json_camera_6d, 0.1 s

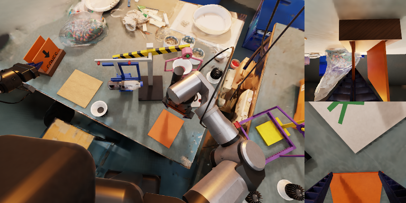R 121 52 764, 4 30 95, 84 50 -19, 91. L -594 -207 796, 24 -58 78, -96 -26 10, 4. Camera 762, 0 -35 -94
{"right": {"position": [0.121, 0.052, 0.764], "rotation": [0.538, -0.810, 0.233, 0.842, 0.504, -0.192], "gripper": 0.091}, "left": {"position": [-0.594, -0.207, 0.796], "rotation": [-0.152, 0.774, 0.615, -0.960, -0.264, 0.096], "gripper": 0.004}}

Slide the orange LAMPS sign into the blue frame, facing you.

{"right": {"position": [0.121, 0.056, 0.770], "rotation": [0.539, -0.810, 0.232, 0.841, 0.505, -0.193], "gripper": 0.092}, "left": {"position": [-0.594, -0.204, 0.798], "rotation": [-0.155, 0.780, 0.607, -0.959, -0.266, 0.096], "gripper": 0.000}}
